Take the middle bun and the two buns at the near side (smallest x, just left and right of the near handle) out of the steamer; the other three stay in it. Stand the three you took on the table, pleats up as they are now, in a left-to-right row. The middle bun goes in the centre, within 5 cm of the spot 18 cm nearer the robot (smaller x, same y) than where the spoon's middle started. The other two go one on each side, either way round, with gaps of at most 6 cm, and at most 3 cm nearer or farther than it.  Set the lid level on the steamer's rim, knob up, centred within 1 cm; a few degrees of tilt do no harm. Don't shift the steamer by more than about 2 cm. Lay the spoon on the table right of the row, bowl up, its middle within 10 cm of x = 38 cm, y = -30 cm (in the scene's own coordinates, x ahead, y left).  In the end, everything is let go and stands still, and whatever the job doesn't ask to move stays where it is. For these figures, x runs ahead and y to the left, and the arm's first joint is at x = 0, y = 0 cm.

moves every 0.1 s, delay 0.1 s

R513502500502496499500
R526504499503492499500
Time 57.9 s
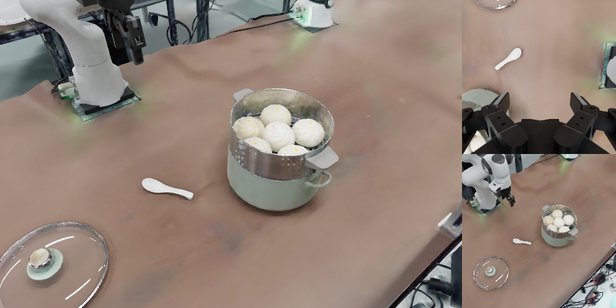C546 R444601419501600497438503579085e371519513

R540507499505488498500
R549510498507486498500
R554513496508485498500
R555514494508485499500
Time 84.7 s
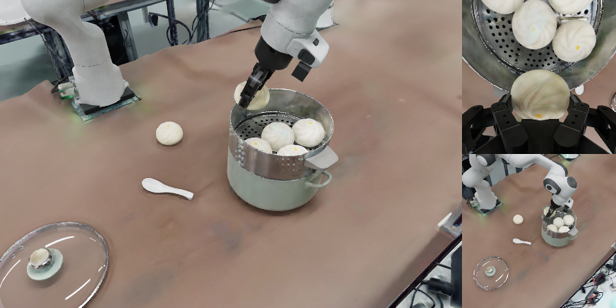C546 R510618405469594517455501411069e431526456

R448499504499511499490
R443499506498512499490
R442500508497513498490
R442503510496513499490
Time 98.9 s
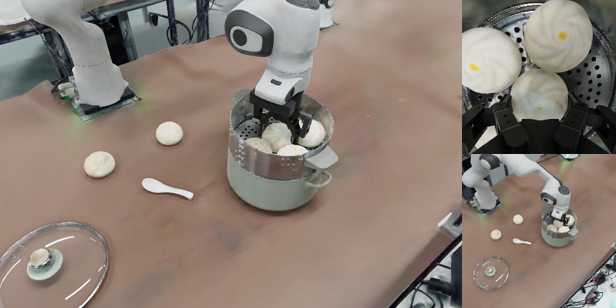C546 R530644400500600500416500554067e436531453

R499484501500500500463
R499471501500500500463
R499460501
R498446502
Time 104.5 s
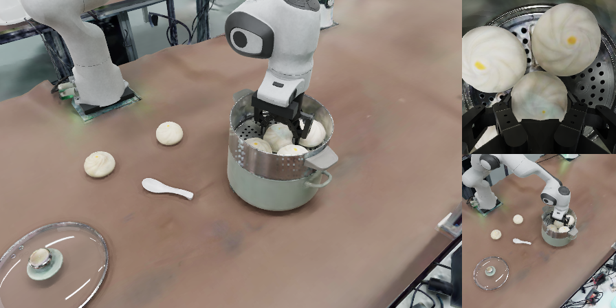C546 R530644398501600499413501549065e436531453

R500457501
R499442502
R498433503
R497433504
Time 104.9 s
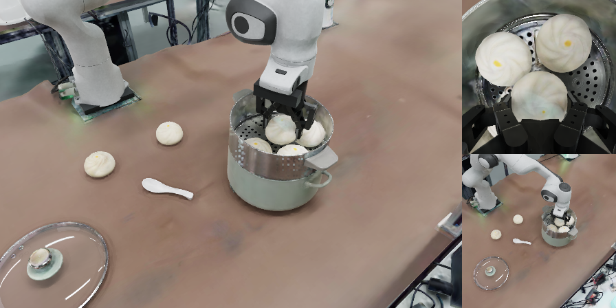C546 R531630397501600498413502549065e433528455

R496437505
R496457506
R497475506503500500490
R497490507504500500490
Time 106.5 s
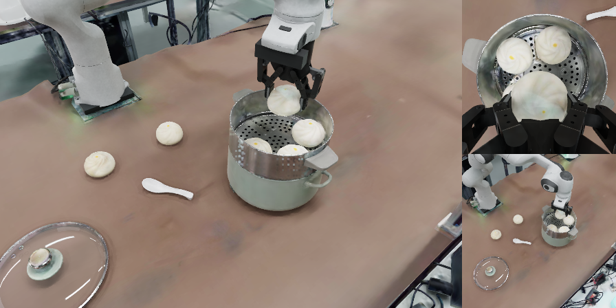C546 R529617399501600500413501550065e428523459

hold
R486501504500502500490
R473501507500504500490
R459501511500507500490
R450500514499508500490
R447499515498509499490
R447499516498510499490
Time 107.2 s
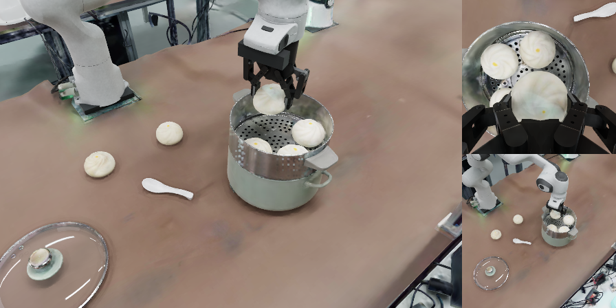C546 R519617401499600502415498553065e423520462

R447500516498511498490
R447501515498512498490
R448502514497512498490
R448503513497512498490
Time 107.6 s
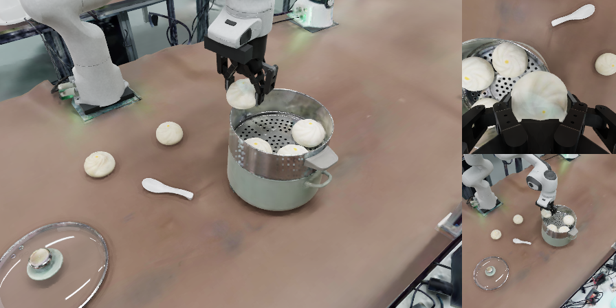C546 R502617405499600502421498561065e412514470

R450506514497512498490
R451509514497512498490
R452512513497511498490
R453515513497511498490
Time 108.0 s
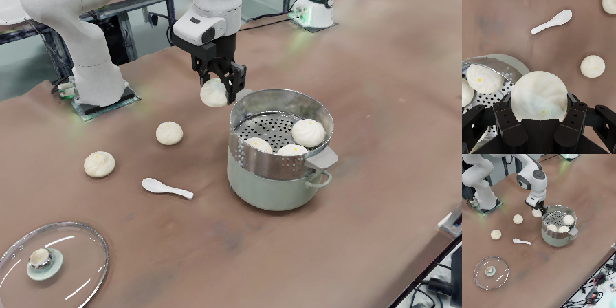C546 R489619408498600501426498567065e404512476

R455518513498512498490
R456521512498512498490
R458524511497512497490
R460526511497511497490
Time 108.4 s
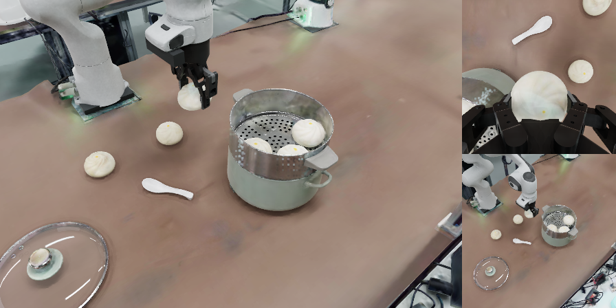C546 R474626411498600502434497575065e398511482

R461527511497511497490
R462527511497511498490
R462526511497511498490
R463526510497511498490
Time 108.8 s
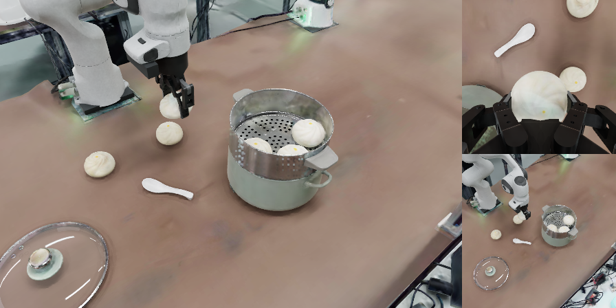C546 R463636414498600502441497580065e394510485

R463526510497511498490
R463526509497511498490
R463526509497511498490
R463526509497510498490
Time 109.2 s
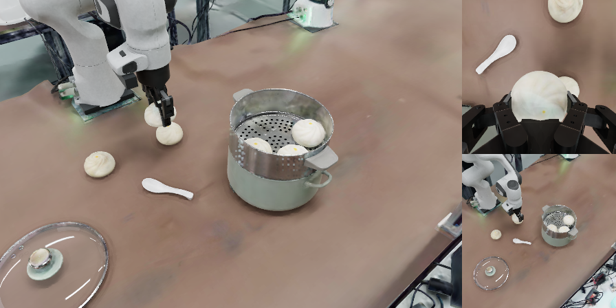C546 R453644417498600502447497585065e393510486

R463526509497510498490
R463526509496510498490
R466528508496510498490
R468531507496511499490
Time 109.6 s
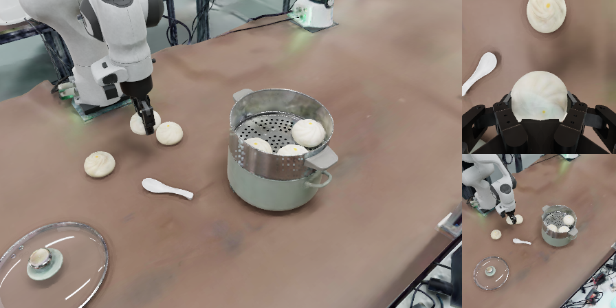C546 R442653420499600502455498589065e392510486

R473535506497509499490
R479539503498507500490
R487534500498504500490
R492535498
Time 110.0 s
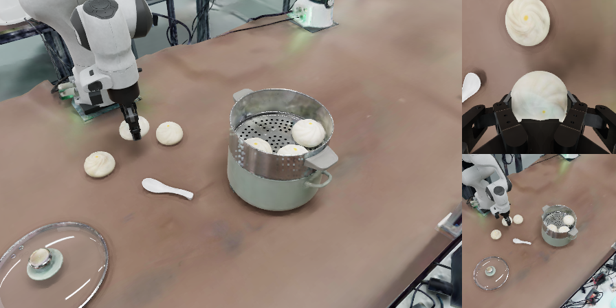C546 R434662422501600500462501593065e395511481

R496533497
R497532496
R498530496
R499523496
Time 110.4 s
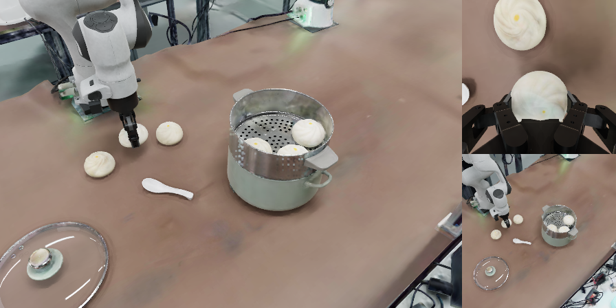C546 R432668423501600499463501593065e399511474

R500520495
R501517493
R502516492
R502517492
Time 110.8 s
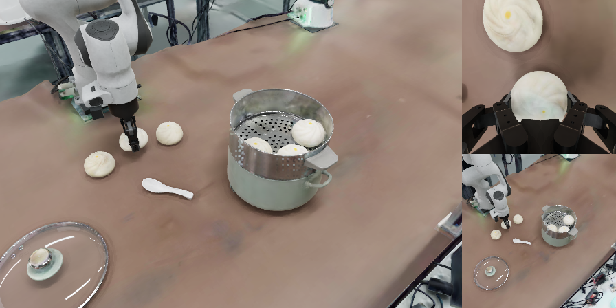C546 R432672424501600500463501593065e403513469

R503517492
R503518492
R503516491
R503513491
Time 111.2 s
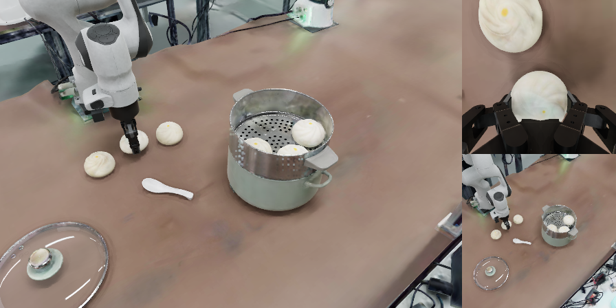C546 R432675424500600500463500593065e405514465

R503510492
R503508492
R503507492
R503507492
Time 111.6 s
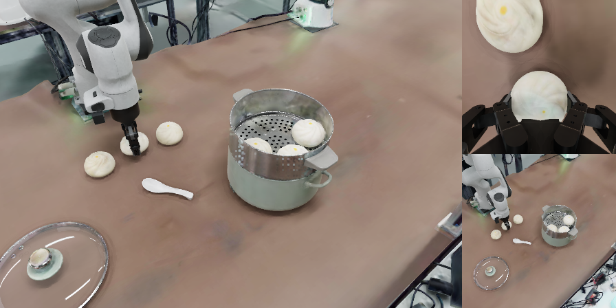C546 R432675423500600500463501593065e406515463

R502507494
R502506496
R501504498
R501502499
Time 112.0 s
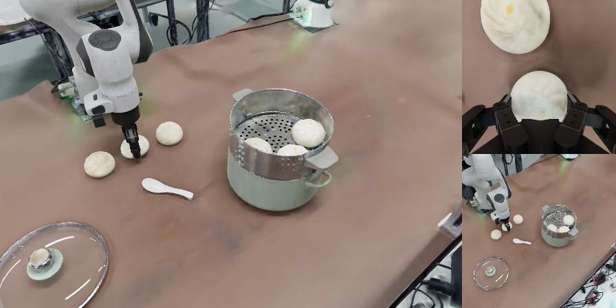C546 R432677421500600499463501593065e408516461

hold
R501498500
R501498500
R501498501
R501498501
R501498501
R501498501
R501498501
R501498501
R501498501500500500519
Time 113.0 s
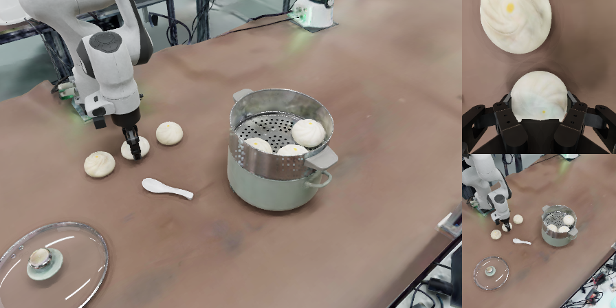C546 R432677421500600499463501593065e408516460

R500498501500500500519
R500483501500500500519
R500468501500500500513
R502454496500501500500
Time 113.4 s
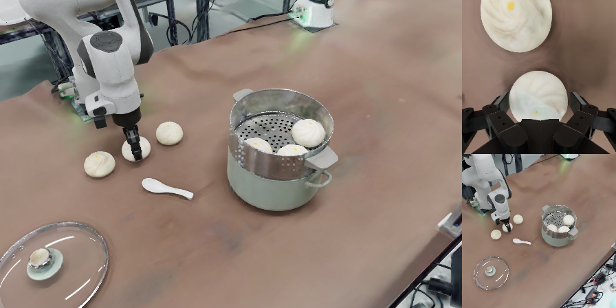C546 R433676421500600499463501593084e406515463

R505443492500503500500
R513452483500509500494
R519466476500514500494
R523484471500517500489
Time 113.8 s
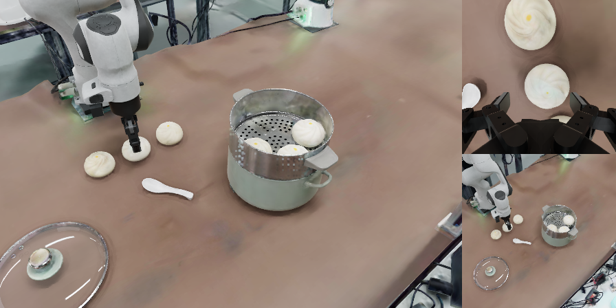C546 R436662416501600498470502595078e399512474

R526498469502518501495
R528507468503518501490
R529513467504519501495
R530517465504519502490
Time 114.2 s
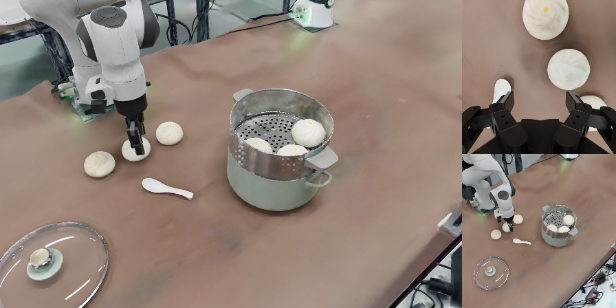C546 R444659406502600496489504599068e401512472

R531518465505519502494
R532517464505518501490
R532516464504518501495
R532517464504519501490
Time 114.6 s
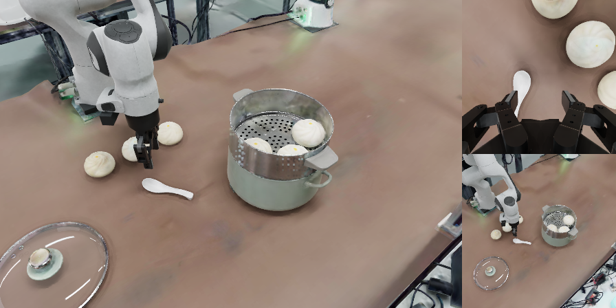C546 R454661394501600497512503599058e409516461

R531517466504519501494
R523516476504514501494
R516522482504510501500
R511526487503507500500
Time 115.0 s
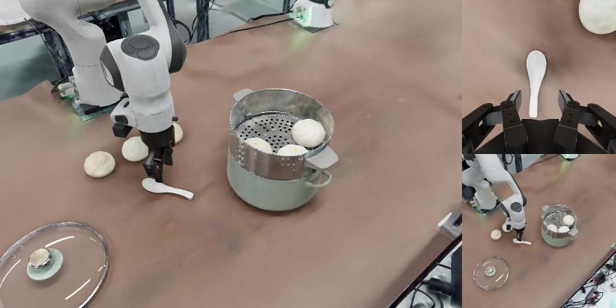C546 R461664387500600498525502597052e414520454

R508528490503505500500
R507525492503504500500
R506523493502503499500
R505520495
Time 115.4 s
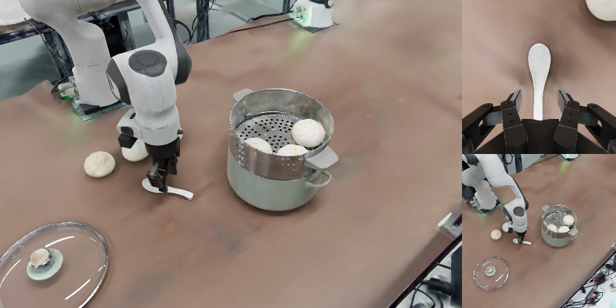C546 R462670385499600499528501596052e417523450

R504518497
R503517498
R503516498
R503516498
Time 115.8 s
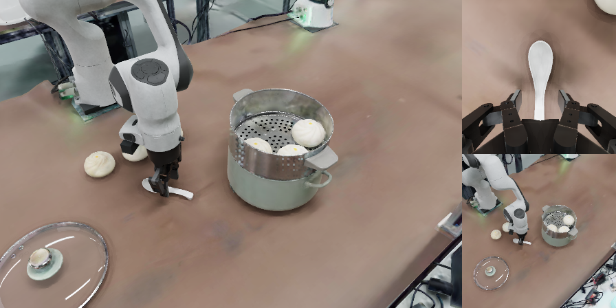C546 R463673385499600499528501596052e419525447

R503516498
R503513498
R503510498
R503508498
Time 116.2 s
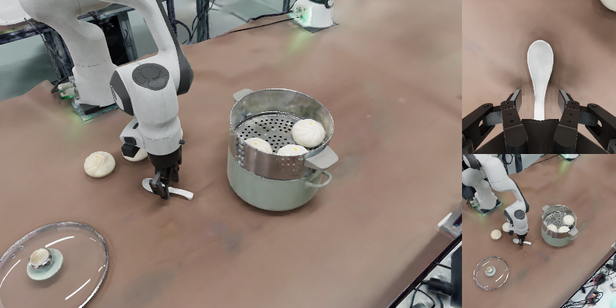C546 R463675385499600499528501596052e420526446

R503507498
R503506498
R503506498
R502505498
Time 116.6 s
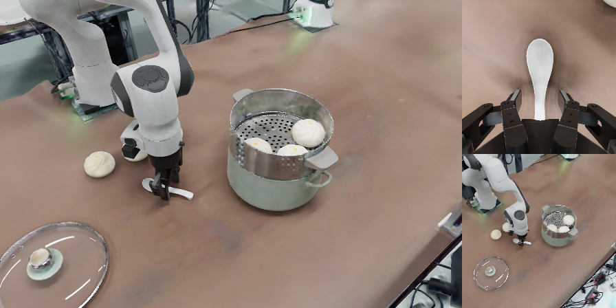C546 R463676385500600500531500595052e421527445

R501503499
hold
hold
hold
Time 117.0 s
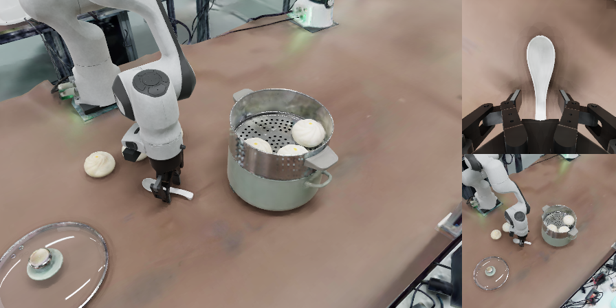C546 R464678384500600500530500595052e421528444

R500498501
R500498501
R500498501
R500498501
R500498501
R500498501
R500498501
R500498501500500500460
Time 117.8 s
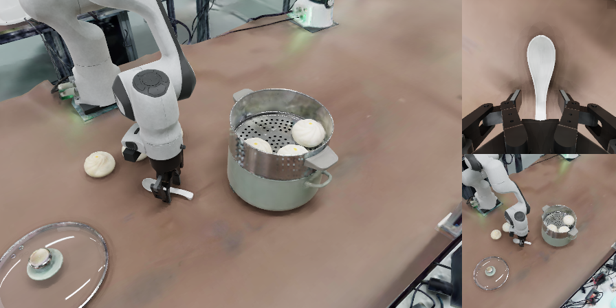C546 R464678384500600500529500596051e421528444

R500498501500500500460
R500498501500500500460
R500498501500500500464
R500497501500500500480
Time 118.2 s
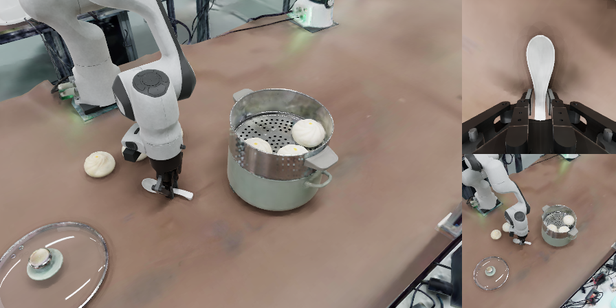C546 R464677384500600500529500596016e421527444

R500498501500500500484
R500489501500500500484
R499480501500500500484
R499467501
R497457503
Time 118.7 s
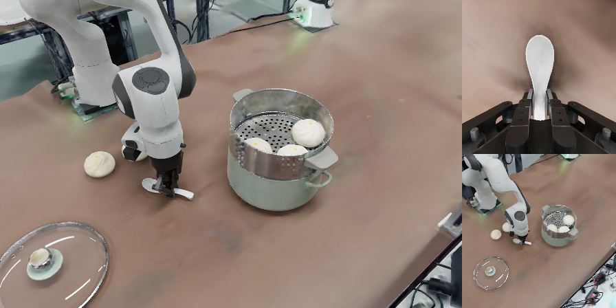C546 R464674383501600499529500596016e420526446

R496465504
R495477506
R494490507
R493500508
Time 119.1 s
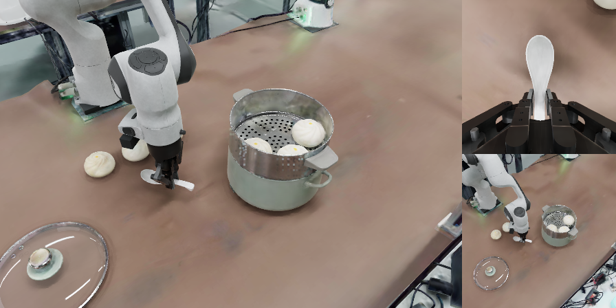C546 R465665382502600499529501596016e417522451

R493503508
R494503507
R495501505
R497499502
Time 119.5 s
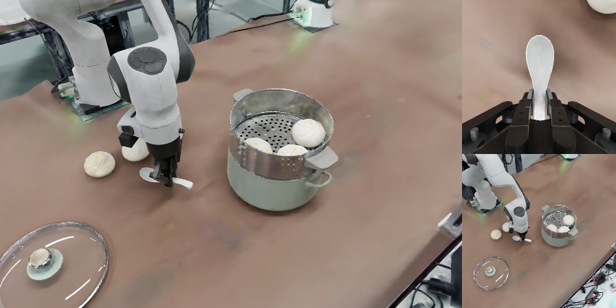C546 R464666384501600500529500596016e417522451

R498498500
R498498500
R499498499
R499498500
hold
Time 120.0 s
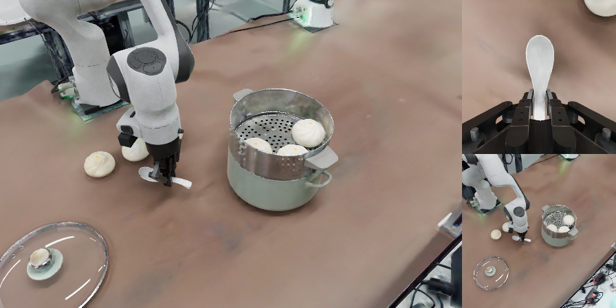C546 R464666384500600500530499596016e416522451

hold
hold
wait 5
R487498497
R473496495
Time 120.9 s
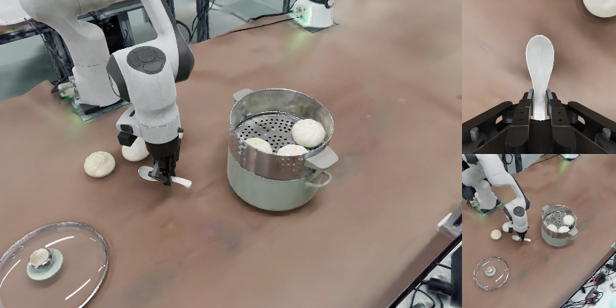C546 R463665384500600500530499596016e416521452

R460494494
R453492493
R450492493
R451493494
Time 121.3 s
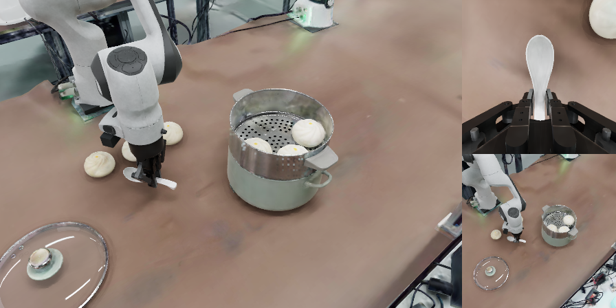C546 R451664382499600501530500595016e412520453

R453495495
R454497495
R455499494
R456500493
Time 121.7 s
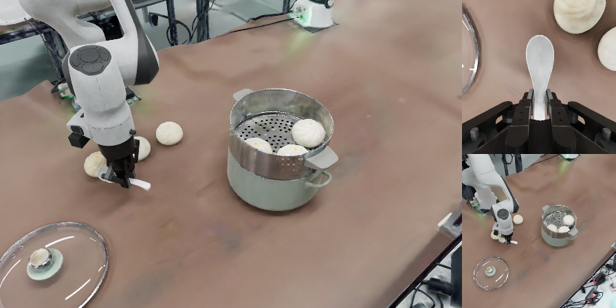C546 R436663380499600501529499596016e407518454

R456501492
R456501491
R456501491
R455501491
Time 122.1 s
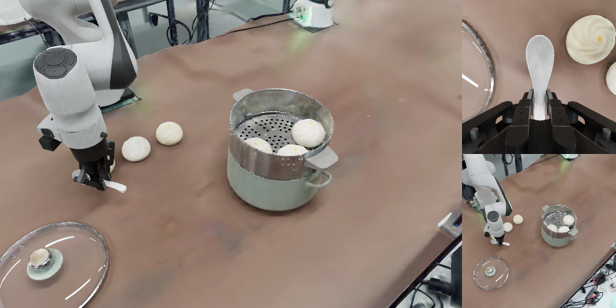C546 R421663378498600502529499596016e403517454

R455501491
R455501491
R456502490
R456502490
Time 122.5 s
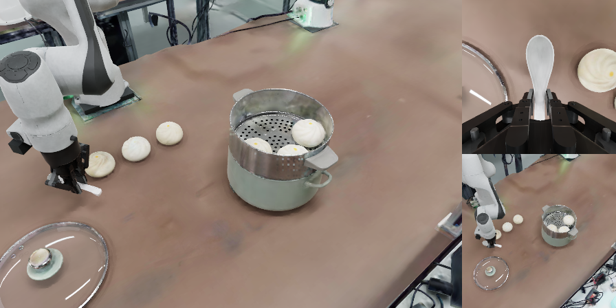C546 R407664376499600502529498596016e399517453

R456506490
R459510490
R470511491
R478519491
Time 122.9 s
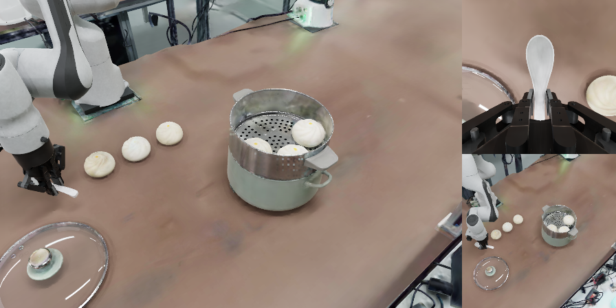C546 R394663375500600501529499596016e396517452

R485526491
R488531491
R489532491
R491527490
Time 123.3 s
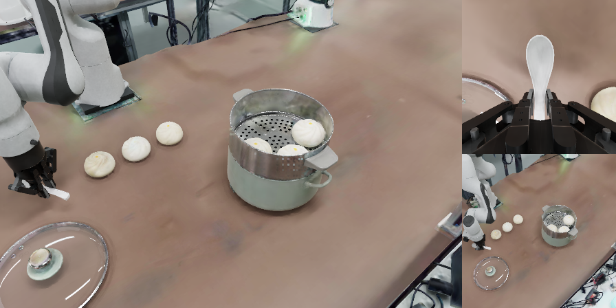C546 R391667375500600501529499596016e396518450

R494524489
R497521488
R499521487
R499521487
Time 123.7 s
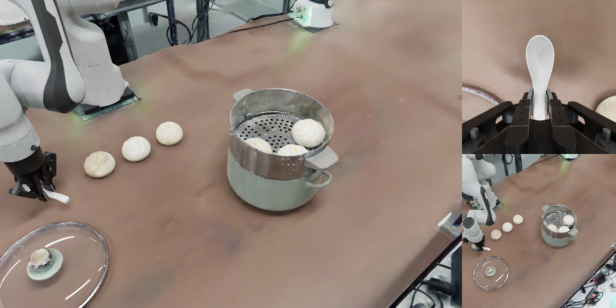C546 R389671375500600501529499596016e396520447

R499522487
R498523486
R498520486
R498518486
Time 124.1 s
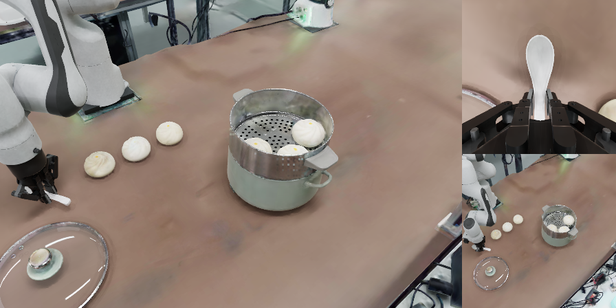C546 R389673376500600501529499596016e397521445

R499515486
R499513486
R499512486
R499513487
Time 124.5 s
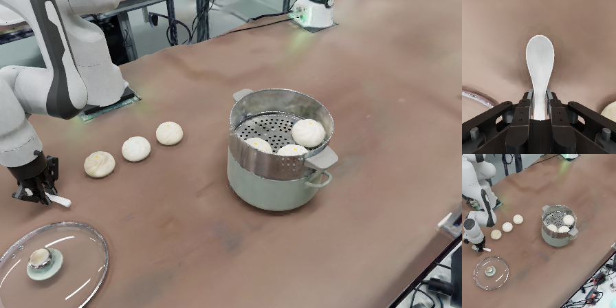C546 R389674375500600501529499596016e397522443

R499513489
R499511494
R499508497
R500503499
